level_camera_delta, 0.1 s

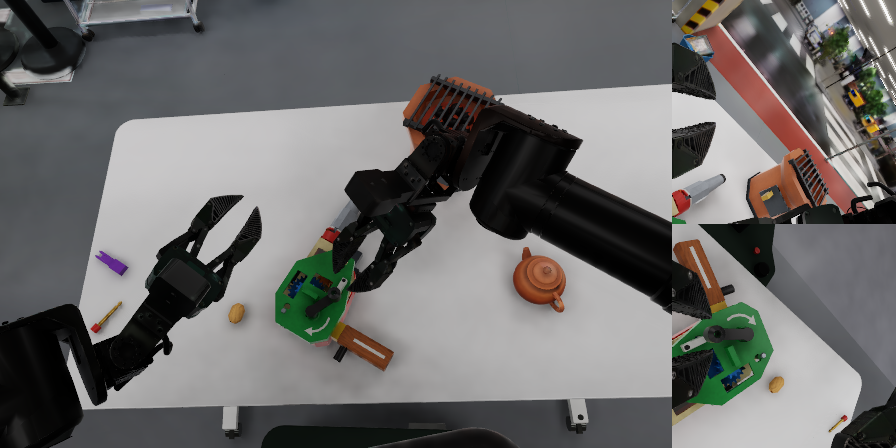R -49 714 244, -58 72 -38, -55 0 84, 30. L -182 610 315, 40 29 87, 72 48 -50, 23. Camera 854, -8 90 42, 100 9 0

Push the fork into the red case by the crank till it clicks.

R501499501500500500501 L469512502493507515516
